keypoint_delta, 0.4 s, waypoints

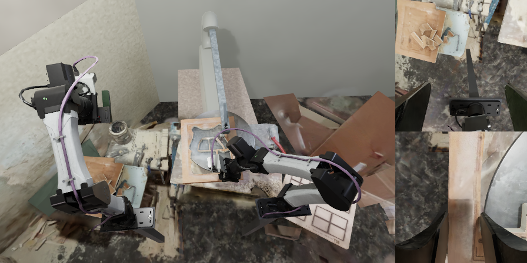R 99 967 321, -64 76 -6, -9 0 100, 36. L -344 677 419, -2 87 48, 100 -1 6, 87. Camera 993, -1 87 49, 100 1 0

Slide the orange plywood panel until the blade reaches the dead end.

R492500515497496509499498480 L500500500
